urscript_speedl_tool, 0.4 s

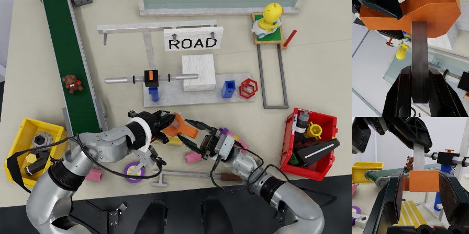R 22 682 170, -85 -32 42, 46 -8 88, 37. L -16 646 194, 63 57 53, -78 44 45, 14. Camera 821, 0 96 28, 100 0 0

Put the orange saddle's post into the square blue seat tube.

speedl(in_tool([0.000, 0.001, 0.001, 0.00, 0.01, 0.00]), a=5) # right
rq_move(217) # right
speedl(in_tool([0.000, 0.000, 0.000, 0.01, 0.00, 0.00]), a=5) # left
rq_move(255) # left
